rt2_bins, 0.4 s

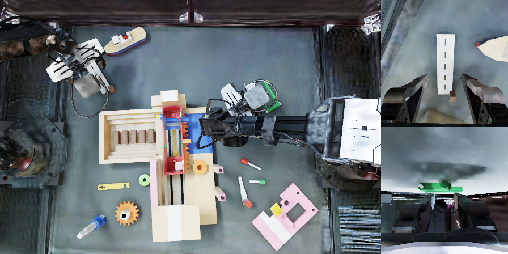R 164 -200 36, 44 -75 -50, 86 50 0, 31. L 241 296 51, -2 -2 -100, 56 -83 1, 56. Camera 0 1 699, 12 0 -99, 1 -100 0

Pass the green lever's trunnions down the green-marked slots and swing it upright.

0 128 128 120 128 128 128 120 128 128 128 128 128 128 21
